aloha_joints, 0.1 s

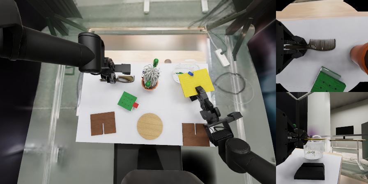R joints 23 -40 38 -80 -123 -10 57, 292 -243 116, 94 35 0, 0 0 -100, 4. L joints -80 28 -138 -85 51 34 -14, 363 223 15, -1 -1 -100, -100 -1 1, 16. Camera 152 43 729, 19 4 -98, 3 -100 -3
[-1.403, 0.491, -2.413, -1.486, 0.886, 0.594, -0.245, 0.15, 0.405, -0.694, 0.656, -1.400, -2.141, -0.178, 1.001, 0.04]

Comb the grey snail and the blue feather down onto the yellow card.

[-1.404, 0.492, -2.414, -1.493, 0.881, 0.596, -0.232, 0.51, 0.448, -0.742, 0.640, -1.503, -2.158, -0.207, 0.913, 0.00]
